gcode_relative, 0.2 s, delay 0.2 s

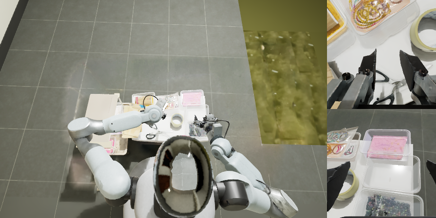R 417 -198 221, 80 15 -58, 16 -99 -3, 92. L 440 60 143, 33 -13 -94, -47 -88 -5, 30. Camera 43 46 1288, 35 0 -94, 3 -100 1

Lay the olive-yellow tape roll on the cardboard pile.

T2 G91 G1 X5.1 Y-10.4 Z-8.1 A1.8 B2.5 C-1.4 S29.3
